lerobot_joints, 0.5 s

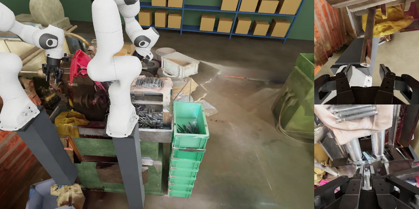R joints 17 -3 -28 -152 47 132 4, 388 -284 466, 1 58 -82, -99 12 7, 9. L joints 6 -38 -53 -166 -28 112 -51, 167 173 480, -31 27 -91, -20 -95 -22, 50. Camera -751 -565 1117, 75 5 -65, 7 -100 1
{"right_j1.pos": 16.7, "right_j2.pos": -2.9, "right_j3.pos": -28.2, "right_j4.pos": -152.2, "right_j5.pos": 47.4, "right_j6.pos": 131.7, "right_j7.pos": 3.9, "right_grip.pos": 11, "left_j1.pos": 6.2, "left_j2.pos": -37.5, "left_j3.pos": -53.0, "left_j4.pos": -166.2, "left_j5.pos": -27.9, "left_j6.pos": 111.9, "left_j7.pos": -51.4, "left_grip.pos": 59}

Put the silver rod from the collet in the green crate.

{"right_j1.pos": 11.0, "right_j2.pos": -9.1, "right_j3.pos": -30.5, "right_j4.pos": -150.5, "right_j5.pos": 33.2, "right_j6.pos": 127.3, "right_j7.pos": 15.8, "right_grip.pos": 0, "left_j1.pos": 6.1, "left_j2.pos": -37.4, "left_j3.pos": -52.8, "left_j4.pos": -166.2, "left_j5.pos": -27.9, "left_j6.pos": 111.9, "left_j7.pos": -51.4, "left_grip.pos": 59}
